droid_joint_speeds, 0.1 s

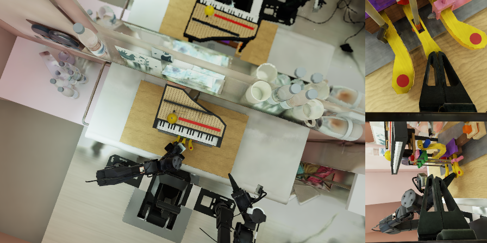R joints -1 62 -65 22 44 65, 234 -215 303, 69 67 -28, -5 -35 -94, 0. L joints -58 100 -65 11 25 -21, 277 27 112, 65 -32 -69, -44 -90 1, 0. Camera 329 46 1296, 6 2 -100, 36 -93 0

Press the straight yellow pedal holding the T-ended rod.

[0.00, 0.00, 0.00, 0.00, 0.00, 0.00, 1.00, 0.00, -0.04, -0.21, 0.25, 0.00, 0.03, 1.00]
